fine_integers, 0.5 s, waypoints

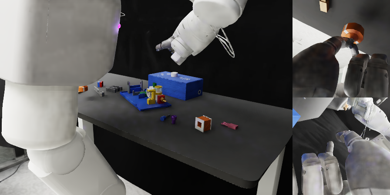R 425 -57 234, -5 88 -47, -100 -7 -3, 18, tips -39 -86 193, -36 -109 192, -19 -80 97, 0 -82 92, 20 -87 81. L 219 229 77, -23 8 -97, -33 -94 0, 6, tips -37 93 190, -37 105 191, -17 78 100, 1 80 93, 21 82 84. Camera -416 -699 347, 73 62 -30, 65 -76 0
42455,-5692,23417,-16321,14908,9498,1767,-3919,-8605,19297,-3639,-10863,19244,-1919,-7986,9654,25,-8204,9243,2001,-8746,8092,21885,22925,7733,-30349,5186,3737,611,-3734,9263,18960,-3666,10499,19088,-1661,7817,10029,122,7965,9294,2083,8236,8411

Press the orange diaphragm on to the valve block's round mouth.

44173,-3118,27430,-22125,11629,6690,1890,-3920,-8605,19297,-3626,-10823,19226,-1923,-7994,9646,25,-8204,9243,1998,-8750,8089,21885,22928,7733,-30364,5185,3729,0,-3741,9251,18969,-3667,10504,19091,-1661,7817,10029,119,7969,9288,2083,8236,8411
